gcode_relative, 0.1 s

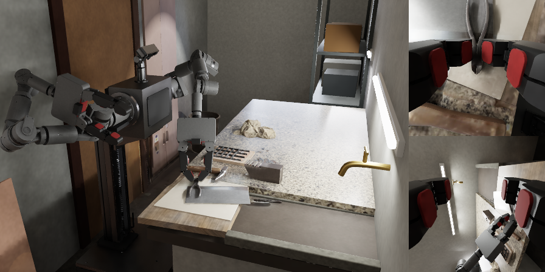R 182 -498 340, 93 2 -36, -36 2 -93, 106. L 377 -237 24, 18 -53 -83, -96 -28 -3, 10. Camera 936 -1679 798, -32 88 -34, 94 34 0

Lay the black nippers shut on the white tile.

T2 G91 G1 X0.0 Y-0.3 Z1.1 A0.0 B0.0 C0.0 S23.7
